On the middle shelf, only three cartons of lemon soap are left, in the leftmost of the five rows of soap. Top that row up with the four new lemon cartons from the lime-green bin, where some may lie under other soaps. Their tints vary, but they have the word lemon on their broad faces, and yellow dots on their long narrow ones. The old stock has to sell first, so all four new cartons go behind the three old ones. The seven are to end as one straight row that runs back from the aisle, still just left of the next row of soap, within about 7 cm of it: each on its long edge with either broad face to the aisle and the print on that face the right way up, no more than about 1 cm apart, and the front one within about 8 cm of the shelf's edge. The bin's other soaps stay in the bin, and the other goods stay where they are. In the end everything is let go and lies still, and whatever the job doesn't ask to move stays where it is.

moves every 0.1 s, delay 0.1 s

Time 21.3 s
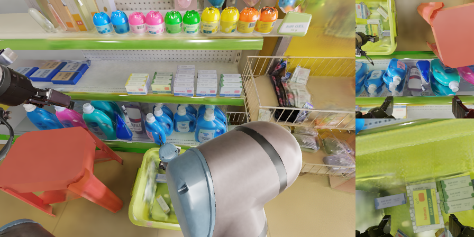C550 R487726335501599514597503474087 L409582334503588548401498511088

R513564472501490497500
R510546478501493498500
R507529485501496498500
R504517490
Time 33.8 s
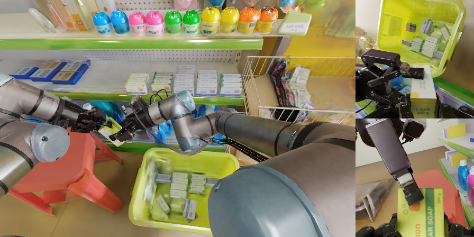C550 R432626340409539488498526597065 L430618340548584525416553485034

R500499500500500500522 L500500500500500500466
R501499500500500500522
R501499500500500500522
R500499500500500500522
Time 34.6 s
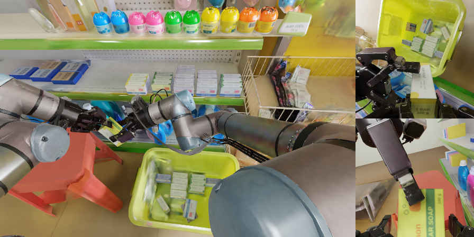C550 R432625340409539488498526597087 L430618340548584526416553485034

R500505500499501499500
R501518498496503494500
R503537495491507488500
R507560489486510479500
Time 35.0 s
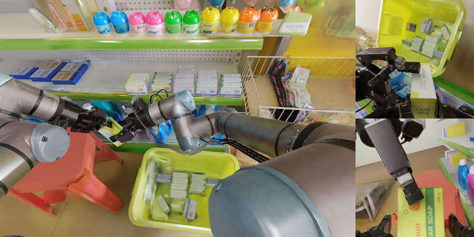C550 R433627340409541488500528596086 L430618340548584525416553486034

R514582482481514471500
R523600475478518464500
R535612467477521458500
R547618460477523454500
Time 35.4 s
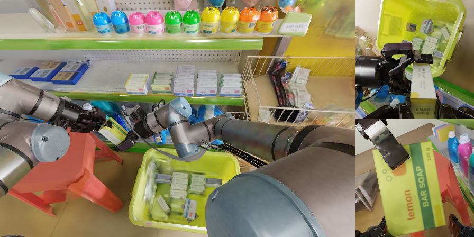C550 R436647336421561491521541589086 L430618340548584525416553485034

R541591467483518463500
R550588463485518461500
R558583461487519460500
R567581457488520458500
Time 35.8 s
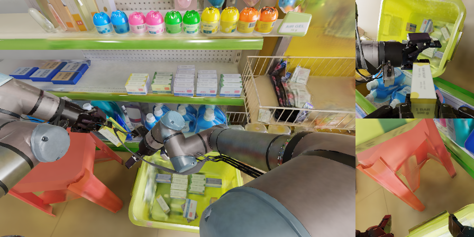C550 R447671327444582491549542577086 L430618340548584525416553485034

R573575456490519457500
R572563459493517460500
R564549465496514466500
R549534474498510475500
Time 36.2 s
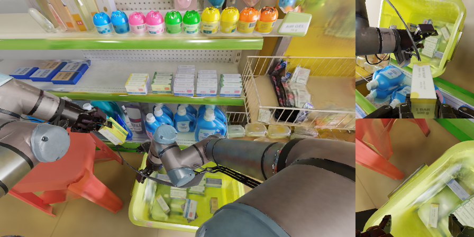C550 R464689317474596490572526564086 L430618340548584525416553485034

R532521483499507483500
R519511490500504490500
R510505495500502495500
R505502497
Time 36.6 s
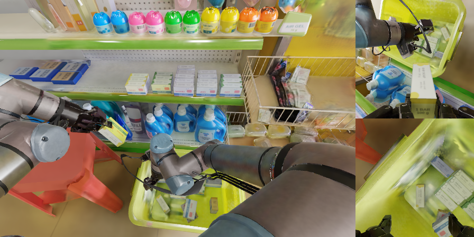C550 R472694313487599490579517560086 L430618340548584525416553485034

R502501498
hold
hold
hold
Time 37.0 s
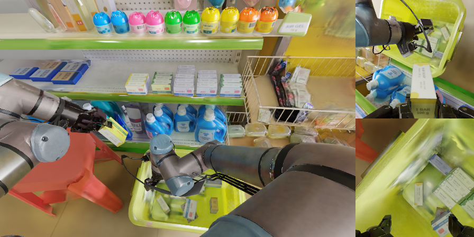C550 R472694313487599490579516560086 L430618340548584525416553485034

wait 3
R498508501
R496528501
R493558500
R492591495
R493617488
R496632479
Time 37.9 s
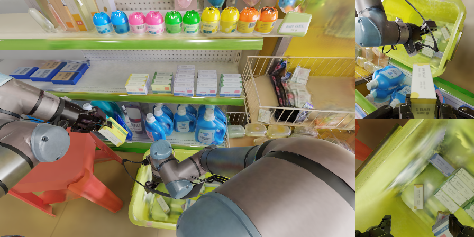C550 R470709313487599491579516560086 L430618340548584525416553485034

R499606480
R503602474
R506591472
R506575474
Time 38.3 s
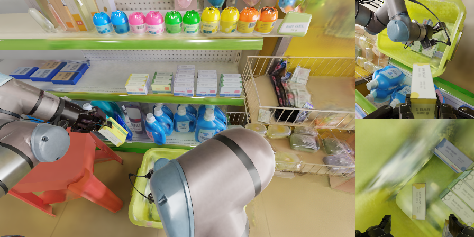C550 R470738307487599491579516560086 L430618340548584525416553485034

R505553480
R504533487
R503518492
R502510496
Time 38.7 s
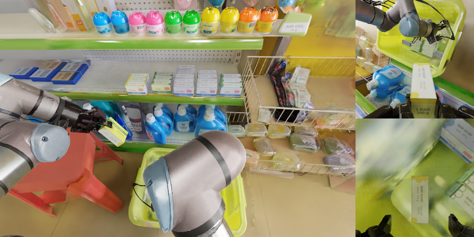C550 R471748303487599491579516560086 L430618340548584525416553485034

R501505497
R501503498
R500502499
hold
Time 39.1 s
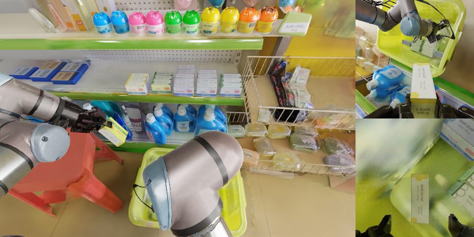C550 R471749303487599490579516560086 L430618340548584525416553485034

hold
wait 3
L500500502499499499490
L501498507496496497490
L501495516490490493490
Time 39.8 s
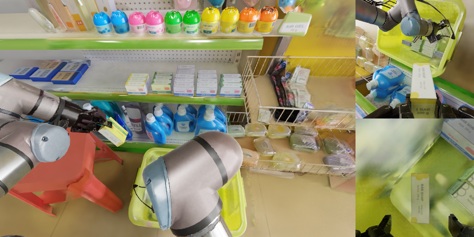C550 R471749303488599490579516560086 L430618340549584525417553485034

L501493527484484489490
L500490539477477484490
L497489551471470480490
L493490562466465476490
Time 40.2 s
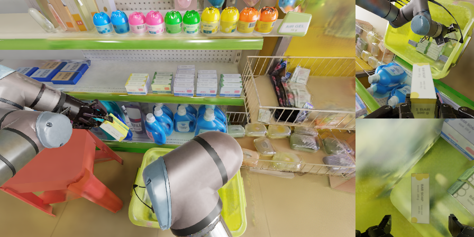C550 R471749303488599490579516560086 L430616347554582521426557465034

L486491573461460473490
L479494581457458471490
L471498587455456469490
L462503590453456468490
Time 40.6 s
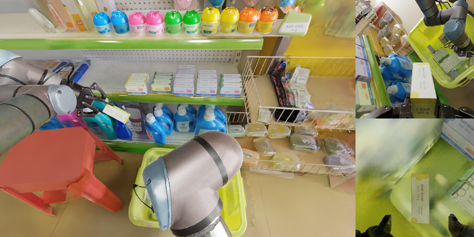C550 R471749303487599490579516560086 L427614365565574515457553427034

L454507590453456467490
L448512588453458468490
L444515582456462469490
L443517574459466471490
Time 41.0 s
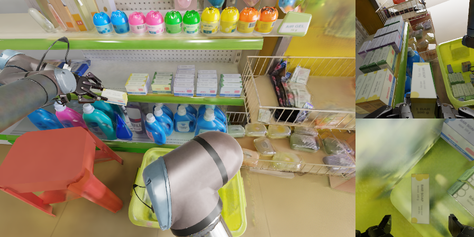C550 R471749303487599490579516560086 L416615386578560515500525403034

L445518563464471474490
L452517550471476478490
L463514536479483484490
L476510523486489489490
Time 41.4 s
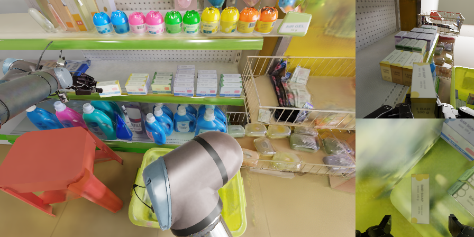C550 R471749303487599490579516560086 L404619401586548519525494403034

L486506513492494494490
L493504507496497497490
L496502503498499498490
L498501502
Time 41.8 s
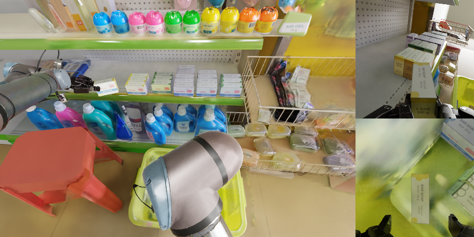C550 R471749303487599490579516560086 L400621404587545521529487405034

hold
hold
hold
hold
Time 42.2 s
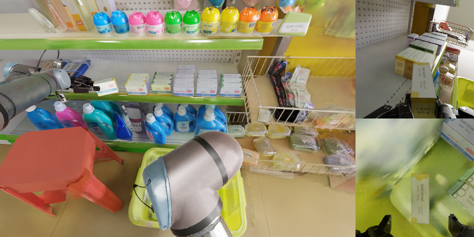C550 R471749303487599490579516560086 L400621404587544520529486405034

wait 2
L501500505
L503500521502502500490
L507501542504505500490
L513503564507508500490
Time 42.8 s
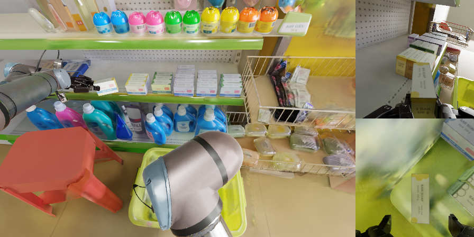C550 R471749303487599490579516560086 L400621407587544520528487405034

L519507580509511500490
L524511587510512499490
L527514585510512499490
L527516574509511499490
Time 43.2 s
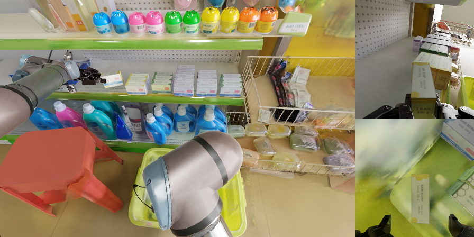C550 R471749303487599490579516560086 L404622426589542516520494402034

L523514556507509499490
L517510536505506499490
L511506521503504499490
L506503511
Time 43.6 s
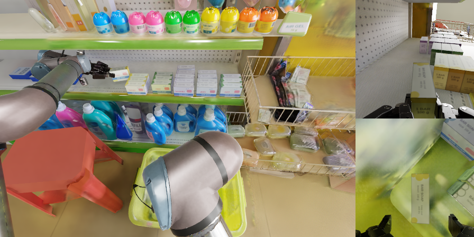C550 R471749303487599490579516560086 L409625439590541512513499401034

L504502505
L502501502
L502501501
hold
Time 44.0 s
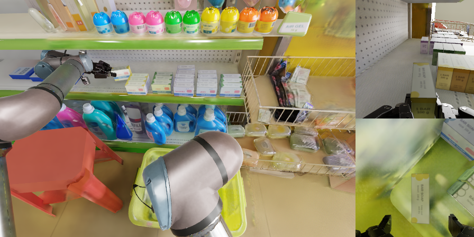C550 R471749303487599490579516560086 L410626440591540511512500401034

hold
hold
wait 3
R500502500500500500470 L501500501
R499504501500500500470 L503501502500501501490
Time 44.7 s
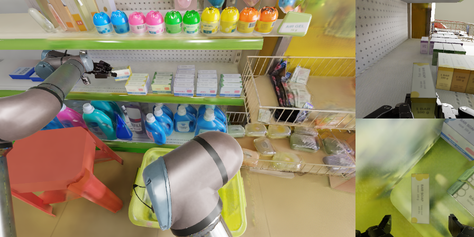C550 R471749303487599490579516560086 L410626440591540511512500401034

R498507502500500500470 L506502504500502502490
R497508504 L509504506500503502490
R496510505500500500477 L513505508500504502490
R495511506500500500493 L515505509500505502490
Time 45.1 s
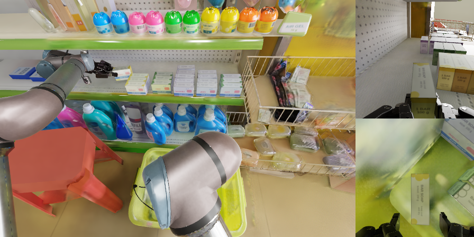C550 R471751303488599490579516560056 L412626441591541509510500401034

R495512506 L517505510500505502490
R495512505 L518504510500506502490
R495512505 L519504510500506501490
R496511505 L520503510500506501490
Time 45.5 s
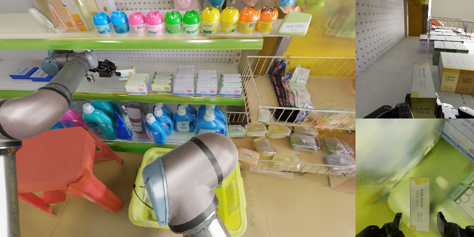C550 R470754304488599490579516560056 L416628444590543505505500400034

R496511505 L520502510500506500490
R496511505 L520502509500506500490
R496510505 L519502508500505500490
R496510505 L519502507500505500490
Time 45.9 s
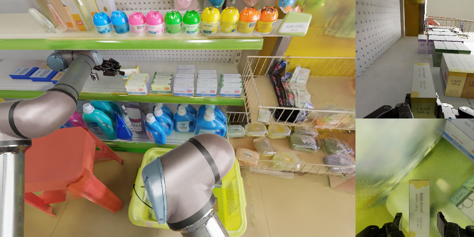C550 R469756305488599490579516560056 L421628446590543501501500400034

R496510505 L518502506500504500490
R496510505 L518501505500504500490
R495510505 L517501503500503500490
R495510504 L516501502
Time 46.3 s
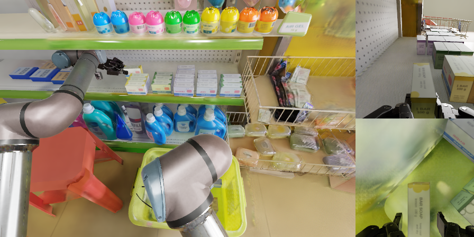C550 R468759306488599490579516560056 L425628447590543498497500400034

R496509504 L515501501
R496508504 L514501500500502501490
R497507504 L513501500
R497507504 L513501499
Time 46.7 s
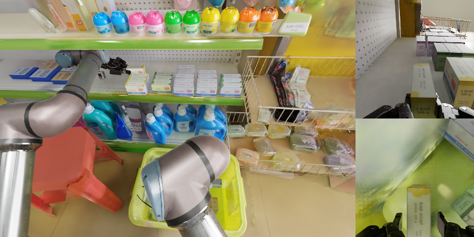C550 R467761307488599490579516560056 L428628448590543497496500400034

R498505503 L512501499
R498504502 L512501499
R498503501 L509501499
R499502501 L509501499
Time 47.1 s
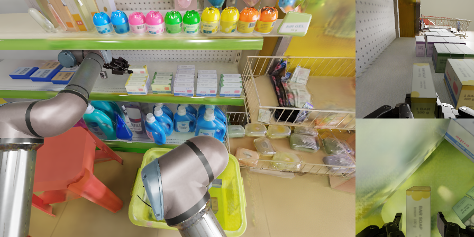C550 R467762308488599490579516560056 L431628448590543496496500400034

L508501499500501500490
L508501499
L508501499
L507501499
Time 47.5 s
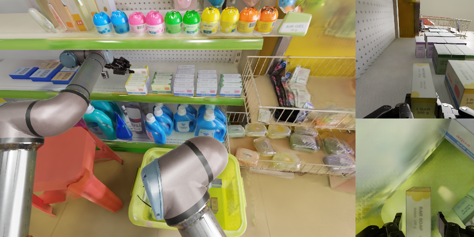C550 R467763308488599490579516560056 L433628448590543496495500400034

L507501499
L506501499
L506501499
L506501499
